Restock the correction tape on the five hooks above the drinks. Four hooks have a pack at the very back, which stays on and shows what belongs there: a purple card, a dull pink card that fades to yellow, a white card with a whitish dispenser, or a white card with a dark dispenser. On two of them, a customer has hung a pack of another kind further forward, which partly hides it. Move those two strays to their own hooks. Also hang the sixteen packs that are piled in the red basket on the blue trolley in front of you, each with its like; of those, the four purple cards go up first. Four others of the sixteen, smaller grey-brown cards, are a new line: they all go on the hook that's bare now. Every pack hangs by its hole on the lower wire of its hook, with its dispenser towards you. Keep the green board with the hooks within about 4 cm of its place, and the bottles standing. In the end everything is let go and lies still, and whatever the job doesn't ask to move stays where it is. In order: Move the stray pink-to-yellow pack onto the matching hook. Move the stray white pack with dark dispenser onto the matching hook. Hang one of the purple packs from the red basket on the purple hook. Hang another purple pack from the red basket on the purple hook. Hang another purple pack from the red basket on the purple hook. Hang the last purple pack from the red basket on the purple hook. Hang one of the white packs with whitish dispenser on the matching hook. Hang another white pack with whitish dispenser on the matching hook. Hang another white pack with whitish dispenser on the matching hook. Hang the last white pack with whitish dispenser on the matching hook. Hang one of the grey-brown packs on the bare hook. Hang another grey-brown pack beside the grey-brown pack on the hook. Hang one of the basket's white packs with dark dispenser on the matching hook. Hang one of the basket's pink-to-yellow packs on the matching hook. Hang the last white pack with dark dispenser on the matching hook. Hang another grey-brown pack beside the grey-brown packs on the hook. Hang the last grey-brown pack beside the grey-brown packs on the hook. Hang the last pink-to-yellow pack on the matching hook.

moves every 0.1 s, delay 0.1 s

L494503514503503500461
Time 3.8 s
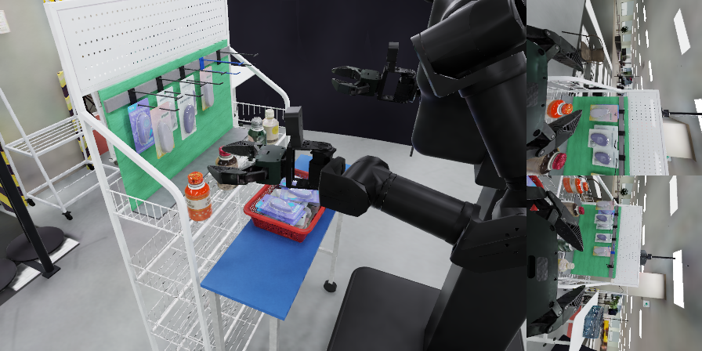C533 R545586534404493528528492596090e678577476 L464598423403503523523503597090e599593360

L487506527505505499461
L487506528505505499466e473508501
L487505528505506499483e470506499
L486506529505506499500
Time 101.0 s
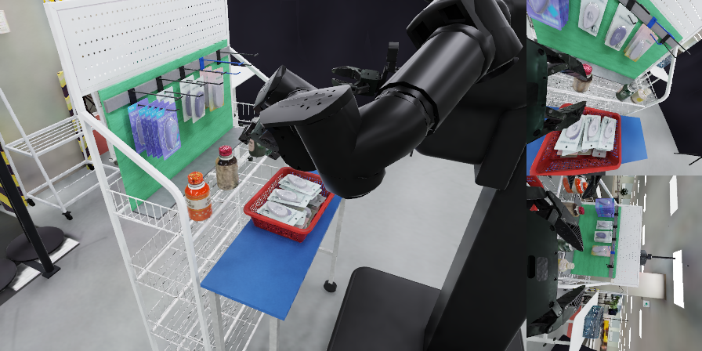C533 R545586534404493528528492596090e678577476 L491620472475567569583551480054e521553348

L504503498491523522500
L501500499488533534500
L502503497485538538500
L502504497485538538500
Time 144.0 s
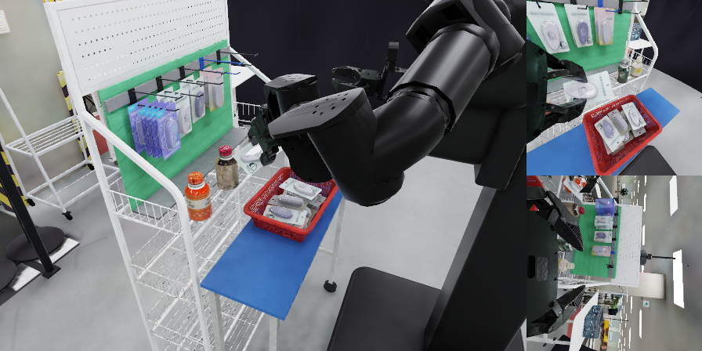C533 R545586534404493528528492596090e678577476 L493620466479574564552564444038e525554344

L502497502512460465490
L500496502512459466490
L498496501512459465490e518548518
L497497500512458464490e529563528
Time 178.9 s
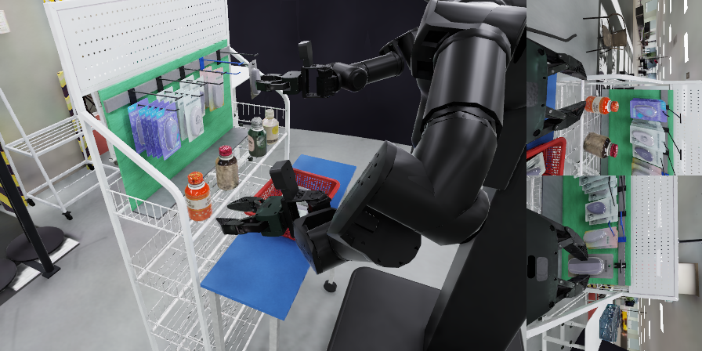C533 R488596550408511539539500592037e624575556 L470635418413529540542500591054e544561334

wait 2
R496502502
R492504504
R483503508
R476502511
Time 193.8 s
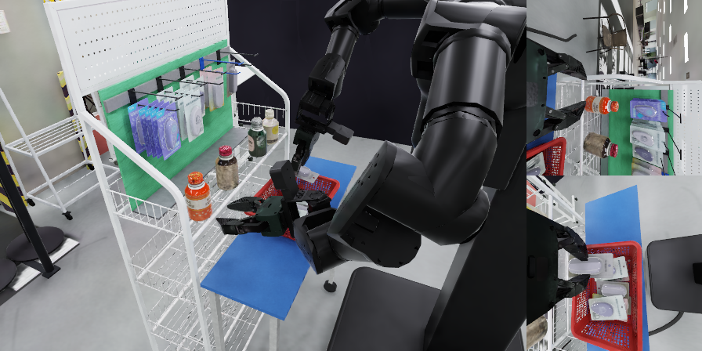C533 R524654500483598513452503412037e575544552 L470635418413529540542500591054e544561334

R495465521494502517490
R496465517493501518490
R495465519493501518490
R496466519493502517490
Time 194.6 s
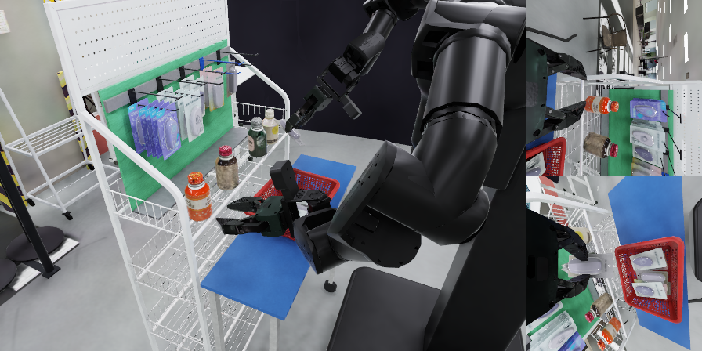C533 R517627516438579501455466417037e608537570 L470635418413529540542500591054e544561334

R498482511483520511490
R503498502465534503490
R502501496459537501490
R501499496459537502490e505531493
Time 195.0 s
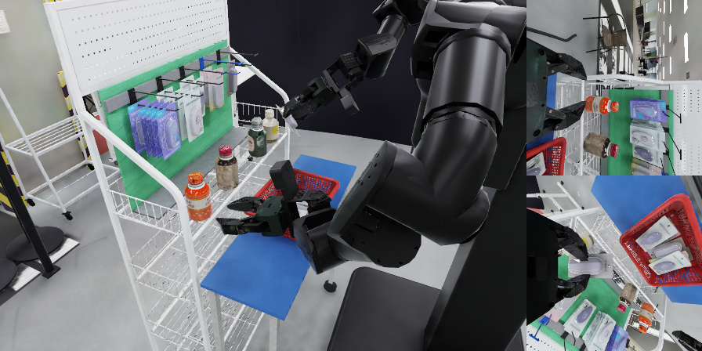C533 R516619522427568503438436454037e618543571 L470635418413529540542500591054e544561334

R500499497460537502490e509535491
R501500497459538502490
R499497498459538503490
R500498500457540503490
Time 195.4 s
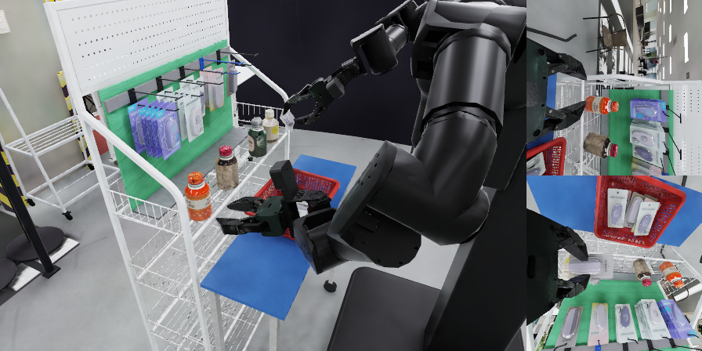C533 R516619521427568503435430529037e621557566 L470635418413529540542500591054e544561334

R501499502454544502490e530569457
R502501505451547501490e530581436
R504502508448550501490e527587413
R506505511447551500490e517582391
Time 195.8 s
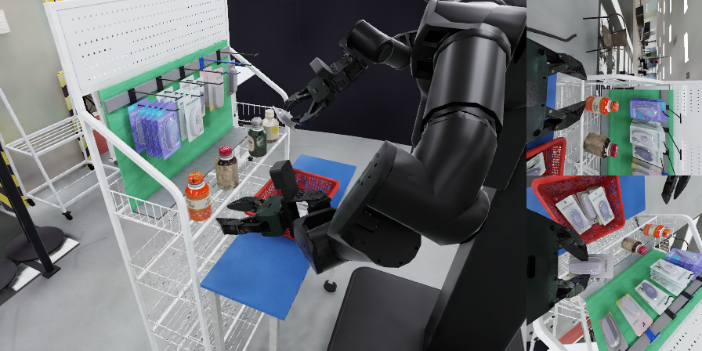C533 R514617518426567501466461586037e628578552 L470635418413529540542500591054e544561334

R505493520465535507490e526545428
R501479525489517515490e537505479
R494467523501508518490
R493469519501506518490
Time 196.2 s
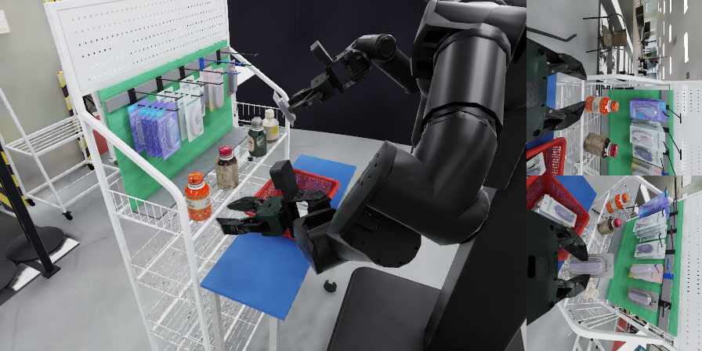C533 R514611526418557508507496600037e639594530 L470635418413529540542500591054e544561334

R487472523502507518490
R483478523501508517490
R478485522500507515490
R478492520500507512490
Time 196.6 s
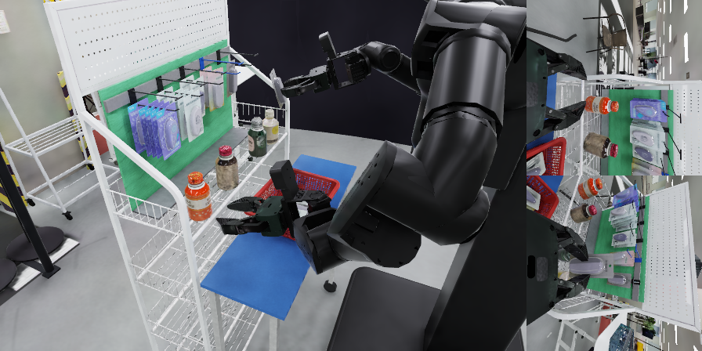C533 R509599535408535517517497598037e646592529 L470635418413529540542500591054e544561334

R480494518500506510490
R482496514500504508490
R484499513500504506490
R486499510500503505490
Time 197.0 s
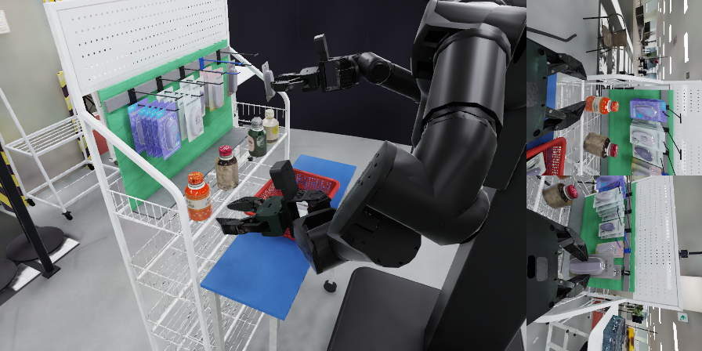C533 R500596543405520526527500596037e642595525 L470635418413529540542500591054e544561334

R489499507500502504490
R491500506500502504490
R493500504500502503490
R494501503
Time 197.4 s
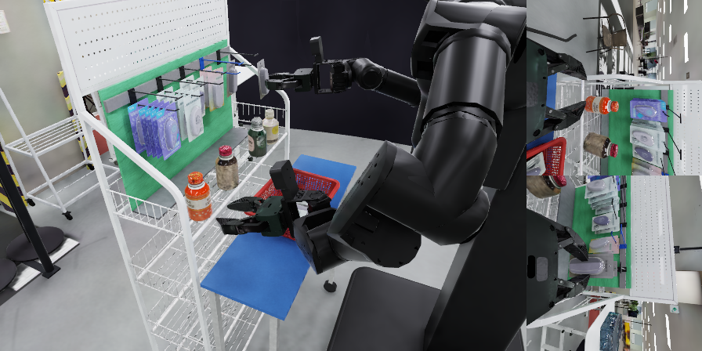C533 R495595546405514530530501595037e639597524 L470635418413529540542500591054e544561334

R494499504500501502490
R493499504500501503490
R494500503500501503490
R496500502
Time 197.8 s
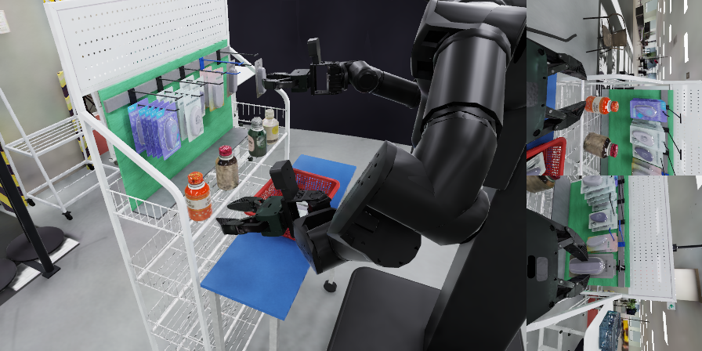C533 R493595548406511531532502595037e637597523 L470635418413529540542500591054e544561334

hold
hold
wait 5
R498502500
R496503500
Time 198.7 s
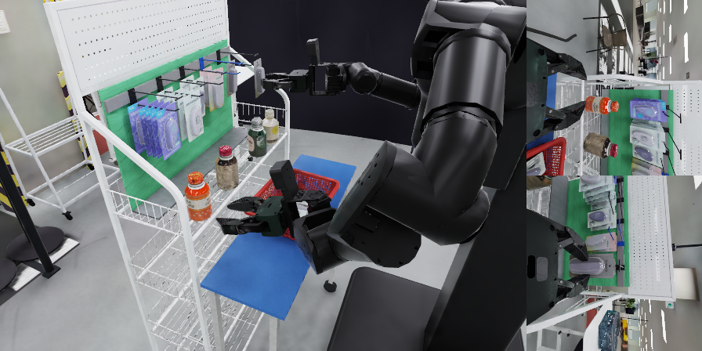C533 R492595548406510532532502595037e636598523 L470635418413529540542500591054e544561334

R496503501
R497501501
R497501502
R497501501
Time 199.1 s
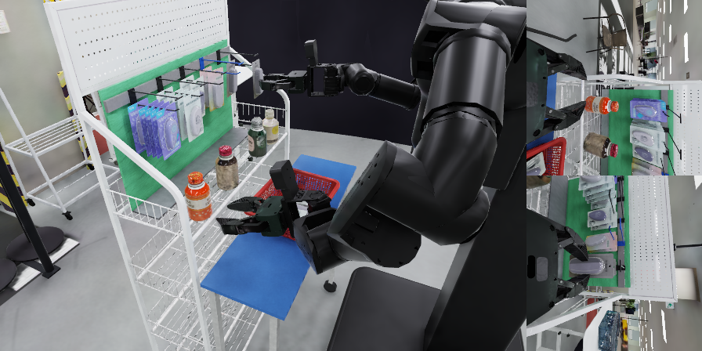C533 R491596549406510532532502595037e635598523 L470635418413529540542500591054e544561334

R497501502
R496501502
R495502502
R494503502
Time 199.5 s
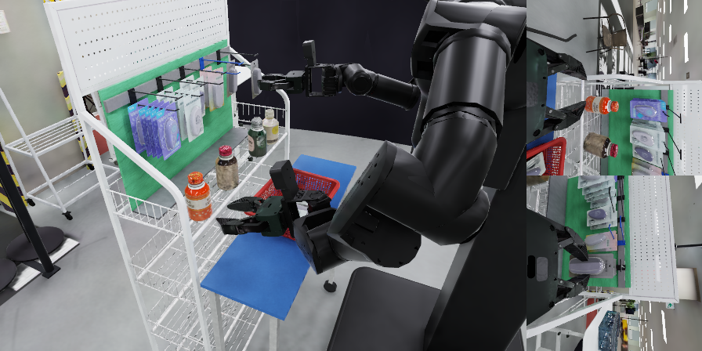C533 R490596549406510532532502595037e633598523 L470635418413529540542500591054e544561334

R496503502
R499501501
hold
hold
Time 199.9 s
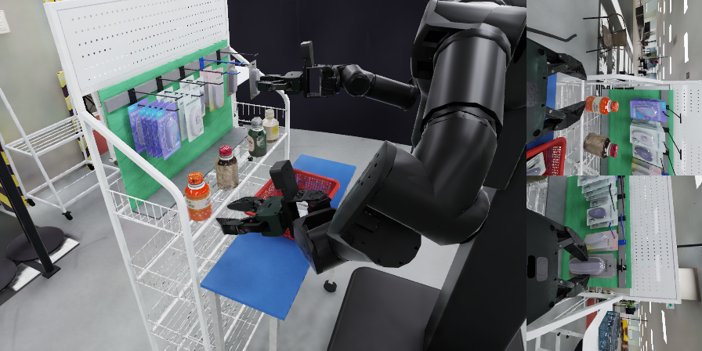C533 R488597550406510532532502595037e632598523 L470635418413529540542500591054e544561334

hold
R496502502
R491504504
R483504508
R480502509
R481500509
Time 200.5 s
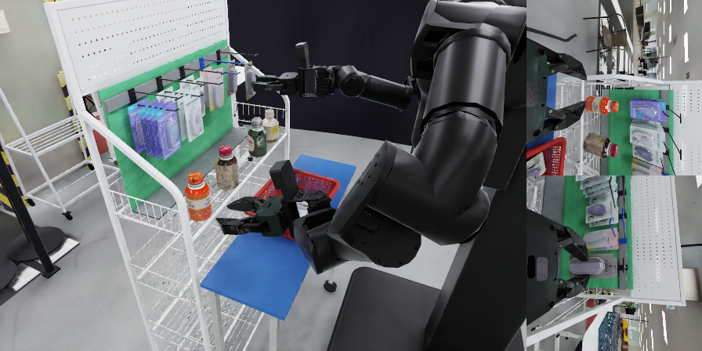C533 R483598552406510531532502595037e628598523 L470635418413529540542500591054e544561334

R489501505
R491501504
R491501504
R491500505
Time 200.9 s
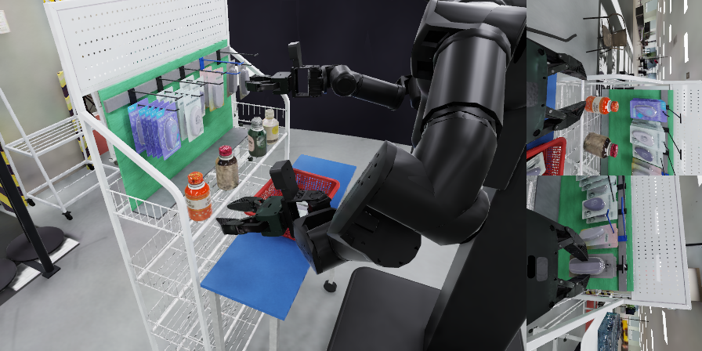C533 R478598554406510532532502595037e622598524 L470635418413529540542500591054e544561334

R492501504
R493501503e493497507
R493500503e494496508
R493500505
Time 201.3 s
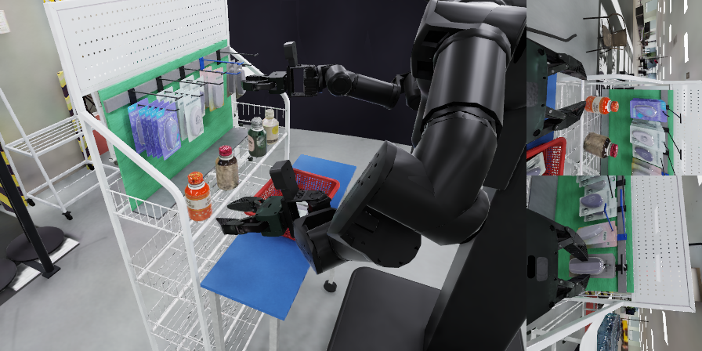C533 R475598555406510531532502595037e619597525 L470635418413529540542500591054e544561334

R494501504
R497501502500500500520
R499501500500500499520
R500500500500500500517
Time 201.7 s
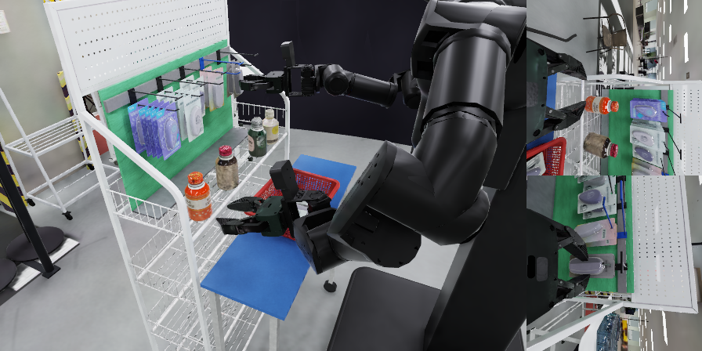C533 R473599556406510532532502595044e617597526 L470635418413529540542500591054e544561334

R500499500500500500507
hold
hold
hold
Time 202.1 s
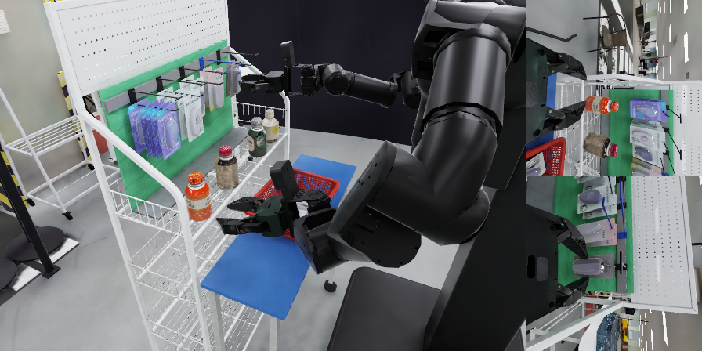C533 R473598556406510532532502595056e617597526 L470635418413529540542500591054e544561334

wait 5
R511501496 L508503510496505495500
R522501492 L515507521492510491500
R531503490 L515503524493511491500
R534502490 L513502521495509492500
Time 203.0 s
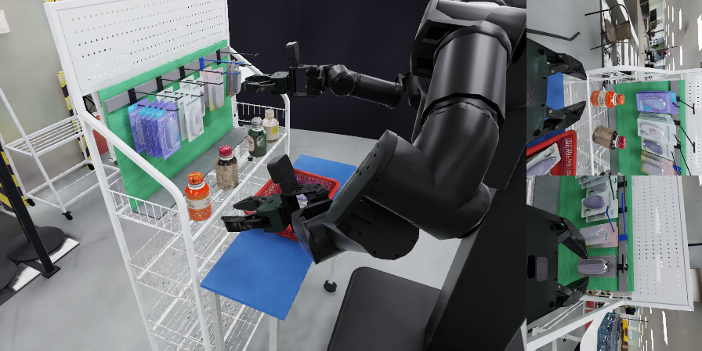C533 R477599555406510532532502595056e621597526 L474637422418538543548503588054e542558333

R534502490499500499500 L510502517495508493500
R535503493499501499500 L510502518494508494500
R536504495500501499500 L510502518494508494500
R535506496499501498500 L511502518495508493500
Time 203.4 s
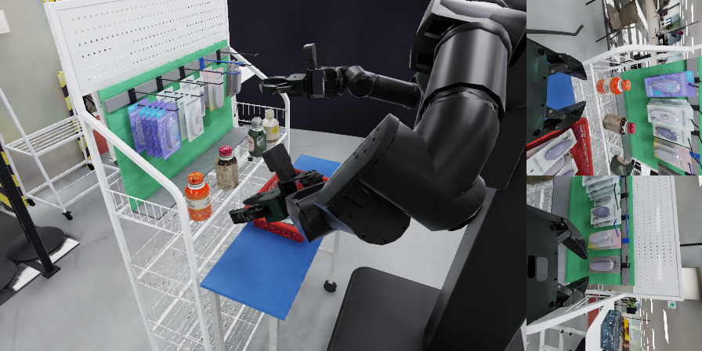C533 R493600551406512532532502595056e637596525 L480640430430552549560504580054e540554332

R534506499499502498500 L510502517494508493500
R535508502500502498500 L510502518494508494500
R534510502499501497500 L509501519495508494500
R532514505499501497500 L510502519495508493500
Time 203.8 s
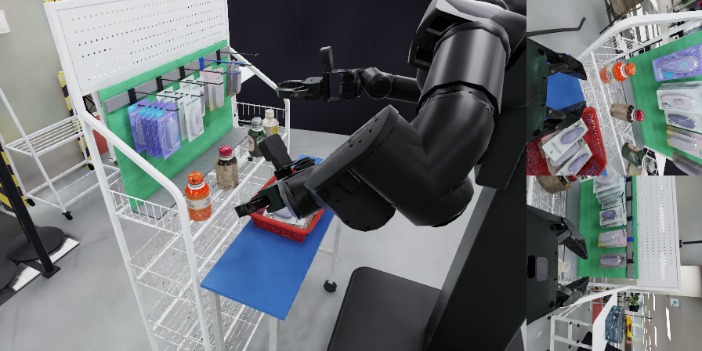C533 R507604550407515534534502594056e650593523 L484642437442564551569504572054e537553334

R530517507499502497500e526491489 L510502519494508494500
R529521507499502497500e524492488 L510502519494507494500
R526521509499502497500 L505499512489516505500
R524526512500502497500 L499497505485526517500
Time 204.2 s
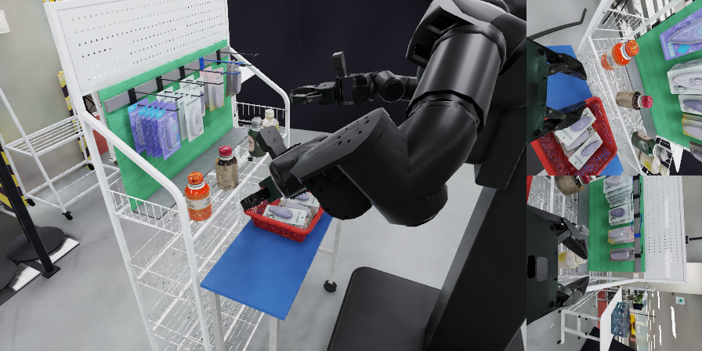C533 R519611553409520535536502593056e660589520 L489644443454573551578506562054e534556337

R523527512500502497500 L499498501484527519500
R523529512499502496500 L502500502483526518500
R522528513499502496500 L502499502483527519500
R521528514499502496500 L503499502484527518500
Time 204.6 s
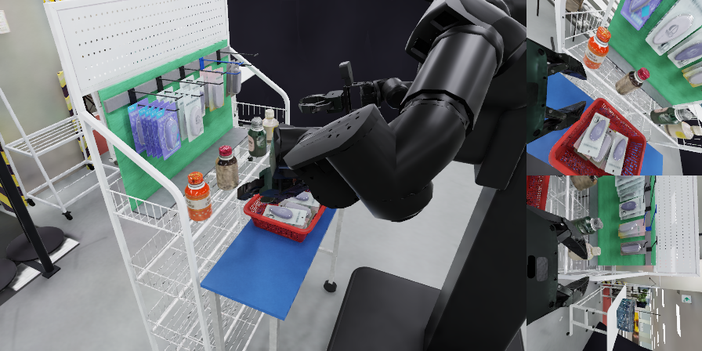C533 R528621557410524537539501592056e666587519 L488644444454573551589541523054e531556339

R521528513499502496500 L503500500483527518500
R522528513499502497500 L503501500483528519500e499501501
R522528513499502497500 L504501501484527517500e500500501
R514518508500502498500 L505503499481528519500
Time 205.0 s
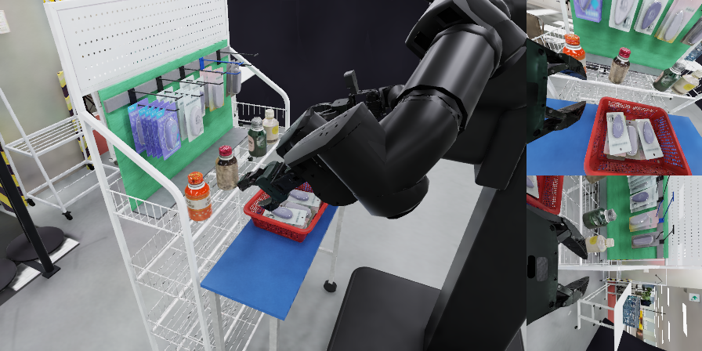C533 R536632562412529539541501591056e668585517 L488643445454572552573564476054e530555340

R505506504 L503502499486520514500
L504504498484525516500
L500501499478536525500
L500505494474540528500
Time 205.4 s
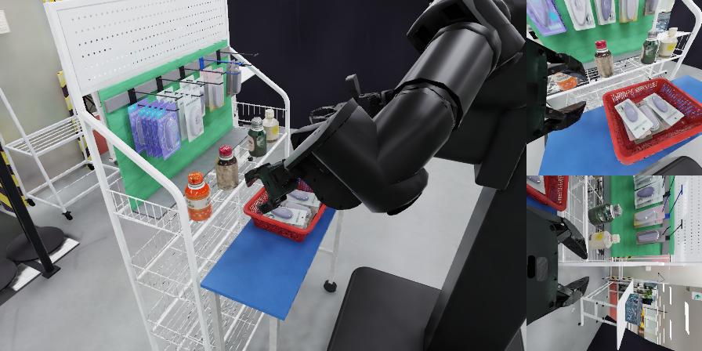C533 R538635563413530540542500591056e669585517 L489642446455572553536569437054e529554341

L500505495473540528500
L497503495474540529500
L505506508480527513500
L513510518485513497500
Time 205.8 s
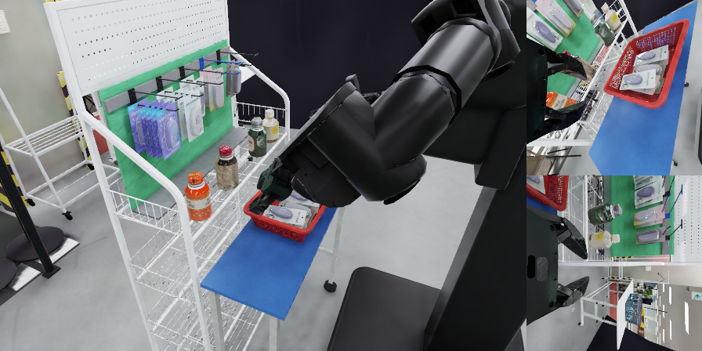C533 R538635563413530540542500591056e669585517 L490644445457575551470541414054e526550342

L518505532487509493500
L515505529485507494500
L508501520492505497500e488511522
L507502519492504498500e490513524
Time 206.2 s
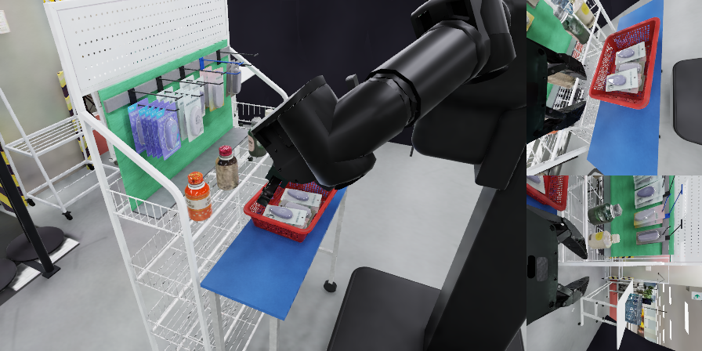C533 R538635563413530540542500591056e669585517 L498648454469587539462527411054e518552352

L515510520486505495500
L512503522492505497500
L504502516493503498500
L509506515490503497500
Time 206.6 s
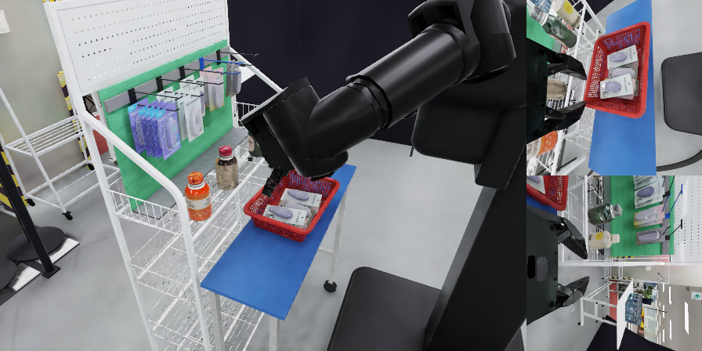C533 R538635563413530540542500591056e669585517 L503650462477593528457516411054e512557365

L511504521491504497500
L503503510495502499500
L502502508496502499500
L504503507494502498500
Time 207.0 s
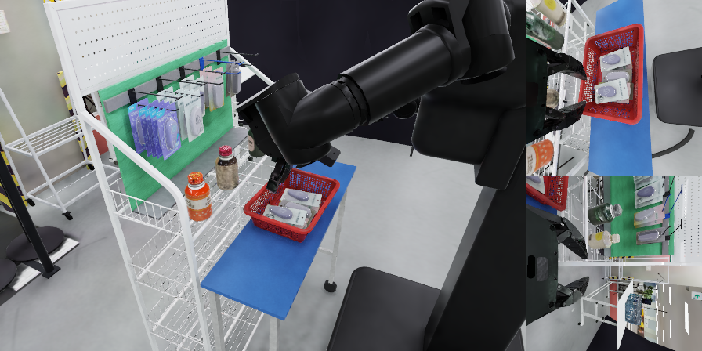C533 R538635563413530540542500591056e669585517 L506652468481596520454509412054e509559376

L505502510495502499500
L502502507496501500500
L503502505496502499500
L502502505497502499500
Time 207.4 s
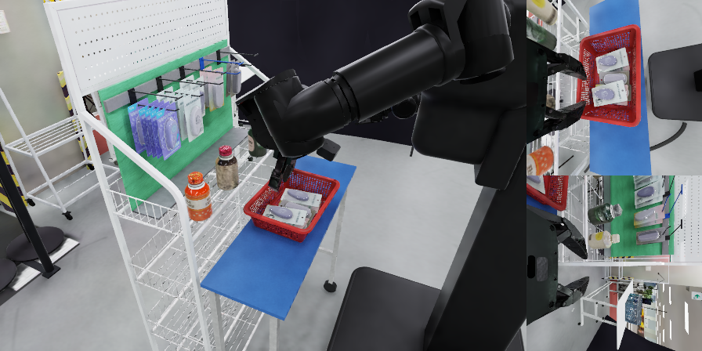C533 R538635563413530540542500591056e669585517 L509653471484598513451504413054e508559384

L501502505497501499500
L503502505496501499500
L501501504
hold
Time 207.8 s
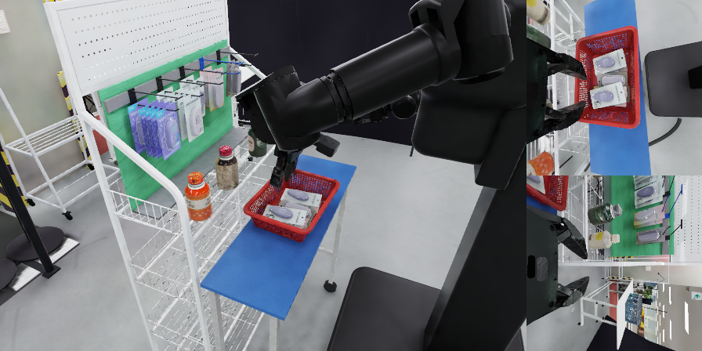C533 R538635563413530540542500591056e669585517 L510654473486599509450501414054e508560389

hold
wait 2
L502512491497500495500
L505524482494499489500
L502523484494498491500
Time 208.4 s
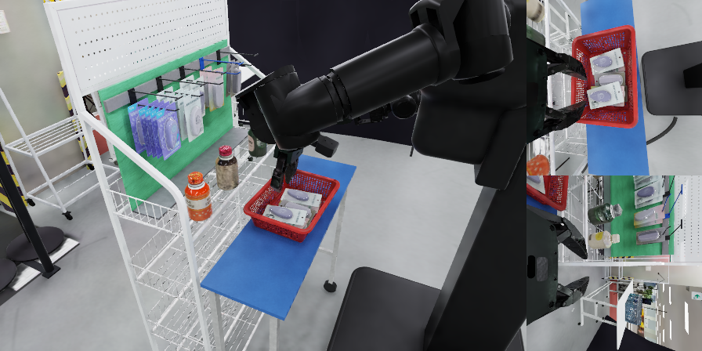C533 R538635563413530540542500591056e669585517 L511657471491599506449501414054e508560390

L501525489496499494500
L504530491497500494500
L502529492497499497500
L500523497
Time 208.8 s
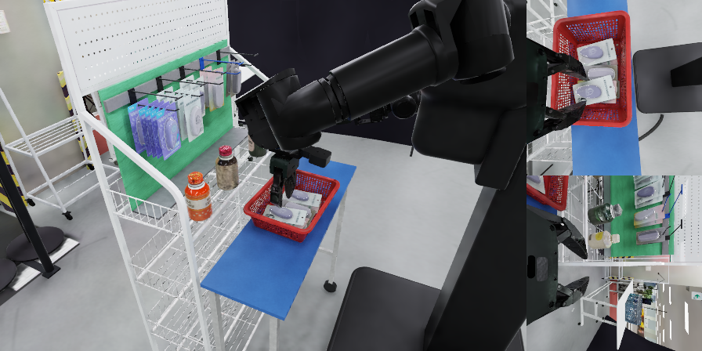C533 R538635563413530540542500591056e669585517 L512667467500600500450500413054e509562393

L501517500
L500515499
L500509499500500500468
L501504499500500500469
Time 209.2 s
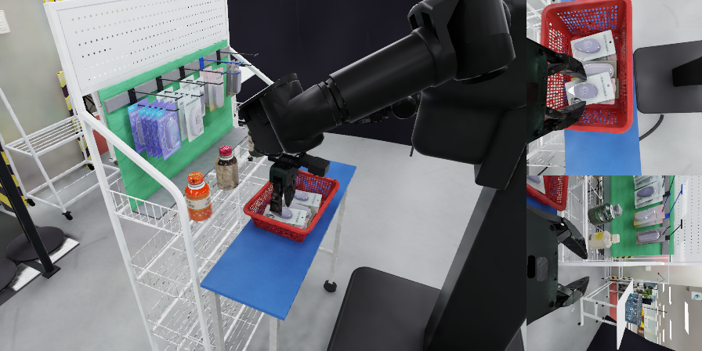C533 R538635563413530540542500591056e669585517 L512674466500600500451500413051e510565396

L501501500500500500475
L501501500500500500485
L501501500500500500485
L501501500500500500485
L501487500501500501490
L501473500502500502490
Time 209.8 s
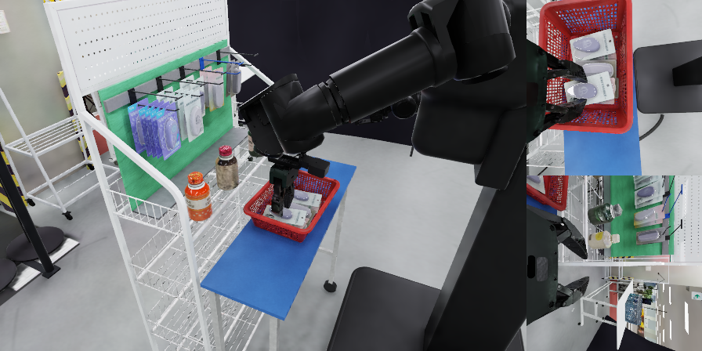C533 R538635563413530540542500591056e669585517 L512674466500600500451500413038e510565396

L498454503505500508490
L498442505507501514490
L503461505505501508490
L505485504503501501490e501501492
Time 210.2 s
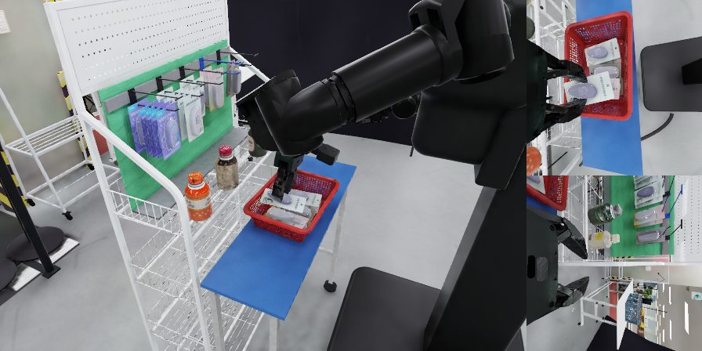C533 R538635563413530540542500591056e669585517 L511657466488599505451498413038e508561386

L499498500e502504497
hold
hold
hold
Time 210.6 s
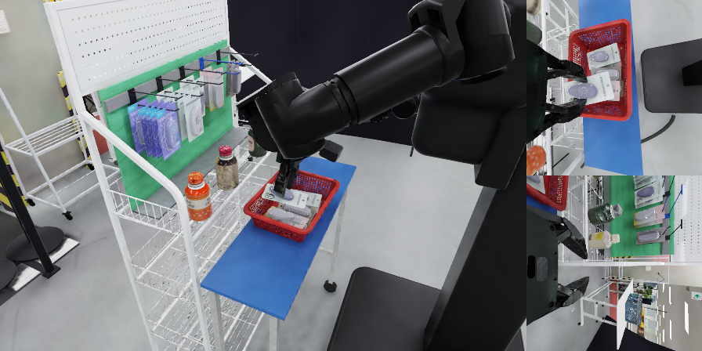C533 R538635563413530540542500591056e669585517 L512655466487599506451499413038e509560383

L492486500507501499490
L486474498515502498490
L480467497518501498490
L484467498518502497490
L483467498519502497490
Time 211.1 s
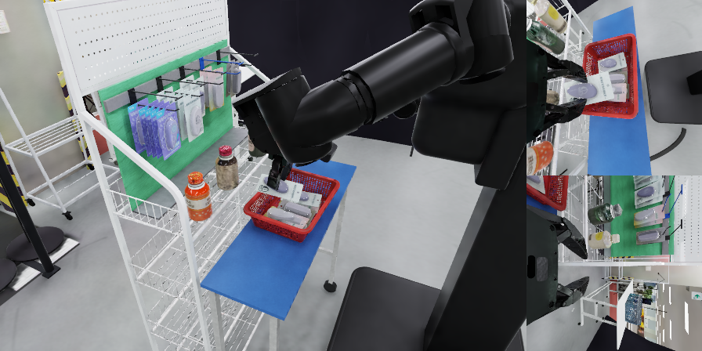C533 R538635563413530540542500591056e669585517 L507646465491596526449519416038e510555370

L481467497518501497490
L482466499518500500490
L481463502518499502490
L486464506516496506490
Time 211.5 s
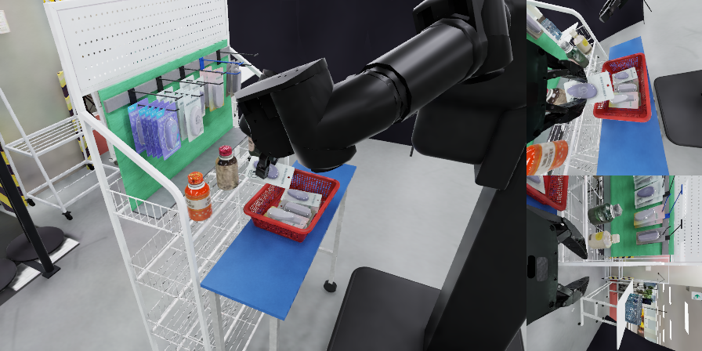C533 R538635563413530540542500591056e669585517 L500632465494586551449541425038e514548355

L487466510514494510490
L499480508511479491490
L502494503510463472490
L501502499509458466490e512516493
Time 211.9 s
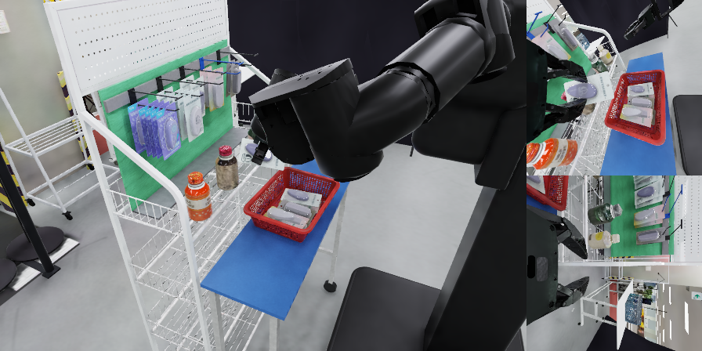C533 R538635563413530540542500591056e669585517 L495621468483576563470557424038e520547347

L503502499509458465490e510517495
L502500500509458465490
L502499501510459466490
L501499501510459466490
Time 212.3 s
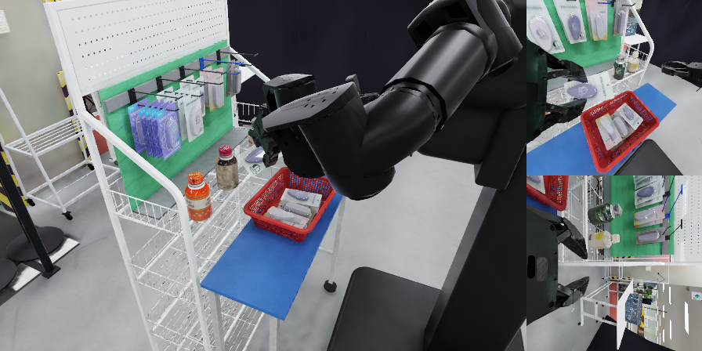C533 R538635563413530540542500591056e669585517 L495622467483576563541563434038e523552346

L500498501509458466490
L499496502509458466490
L498496502510458466490
L495498500510456465490e524555521
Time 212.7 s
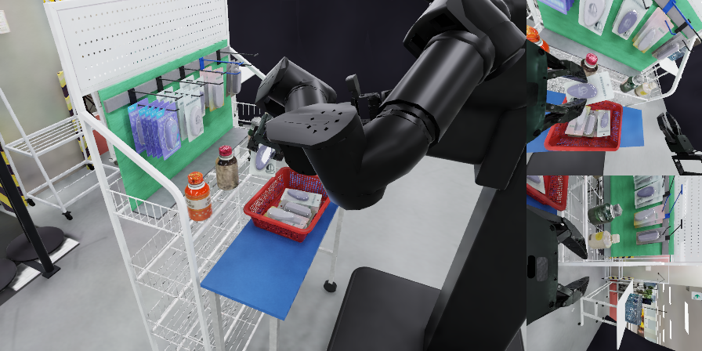C533 R538635563413530540542500591056e669585517 L497622468484576563596528491038e525562350

L494499498510454463490e534566531
L492489503510468483490e530546519
L487479508509481504490e522524506
L494474515508489513490
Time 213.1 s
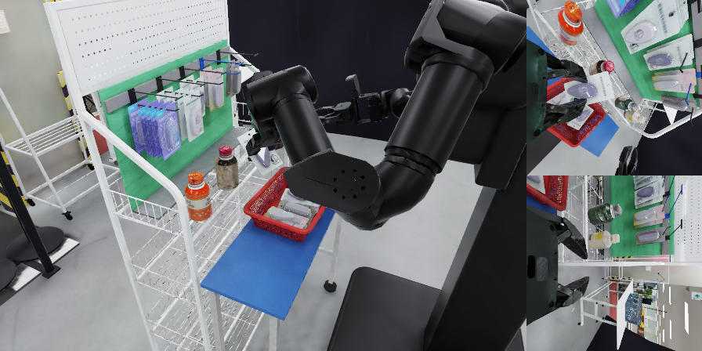C533 R538635563413530540542500591056e669585517 L494619470475573564591495540038e534580358

L498475517507491514490
L498475517507491514490
L499476517507491514490
L498478518507491513490
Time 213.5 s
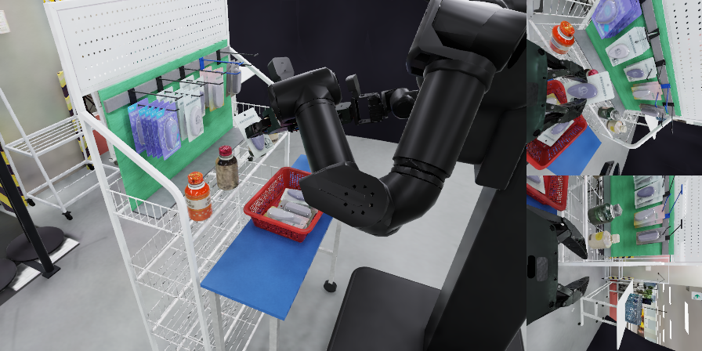C533 R538635563413530540542500591056e669585517 L491608476451558565583510554038e540586361

L497480519507491513490
L493484520506490513490
L491488521506490512490
L486491523506489511490
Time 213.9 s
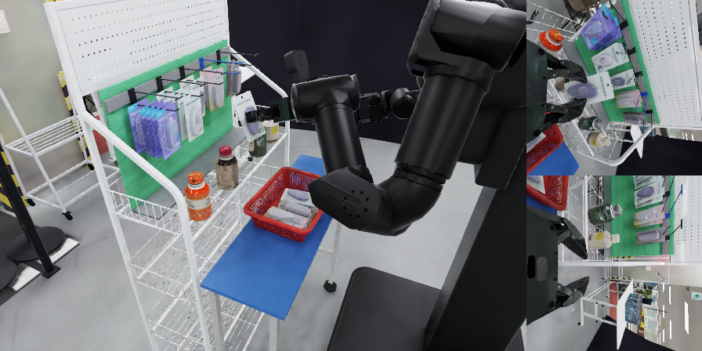C533 R538635563413530540542500591056e669585517 L488600482433542561573519566038e544591366

L483494523505489511490
L483498522505489510490
L484500518504490508490
L487502515503493506490
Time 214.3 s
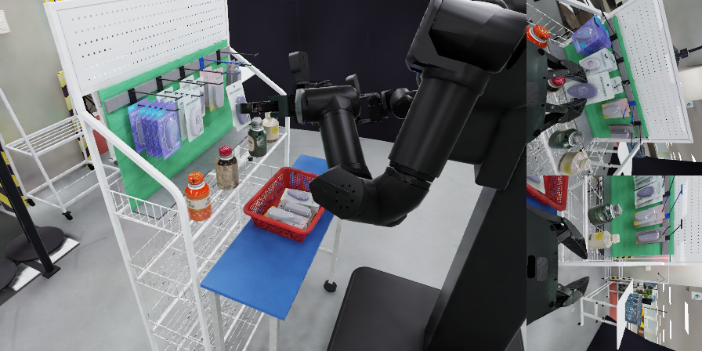C533 R538635563413530540542500591056e669585517 L480596490418525551557524579038e546596377

L492501508501496503490
L493501506501496503490
L492499507502496504490
L493501508501496503490
